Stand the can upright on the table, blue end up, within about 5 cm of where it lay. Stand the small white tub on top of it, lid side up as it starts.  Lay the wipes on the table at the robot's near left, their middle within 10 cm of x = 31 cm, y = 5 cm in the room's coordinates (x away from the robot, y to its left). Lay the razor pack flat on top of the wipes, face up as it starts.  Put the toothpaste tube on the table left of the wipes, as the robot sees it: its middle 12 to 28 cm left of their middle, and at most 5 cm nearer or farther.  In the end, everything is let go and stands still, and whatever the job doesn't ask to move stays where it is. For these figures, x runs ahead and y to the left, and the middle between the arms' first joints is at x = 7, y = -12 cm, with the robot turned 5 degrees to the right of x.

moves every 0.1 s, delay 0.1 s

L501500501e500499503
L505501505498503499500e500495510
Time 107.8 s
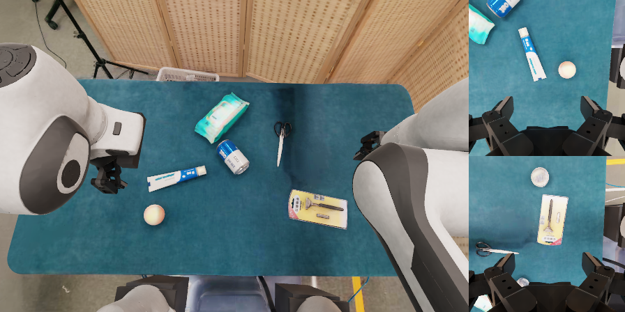C568 R572637292500600502493502400085e562553172 L444635299500600503495503400085e437554179

L510503510496506497500e501490522
L516506516494508496500e502485535
L520508521492510495500e504484544
L525511524491513494500e504485551
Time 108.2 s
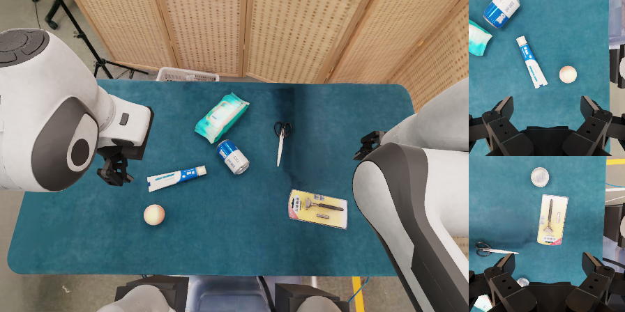C568 R572637292500600502493502400085e562553172 L449637303504600497486498401085e438550188

L529515528491514492500e505487559
L532520529490515490500e506491564
L536525529490516489500e508497568
L538529530490516488500e509503571
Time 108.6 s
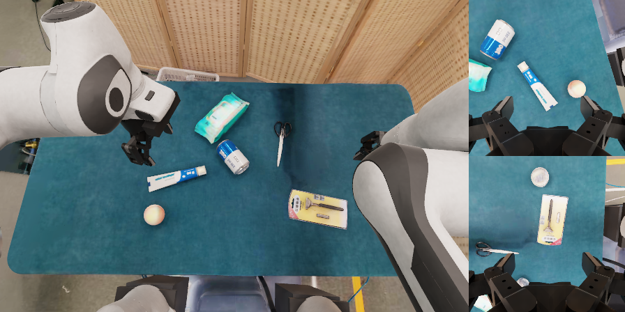C568 R572637292500600502493502400085e562553172 L461645314514597482463488408085e440546212

L541534529490515487500e509509572
L541538527491515486500e510516571
L541541525492514485500e511522568
L540543520492512485500e510527563
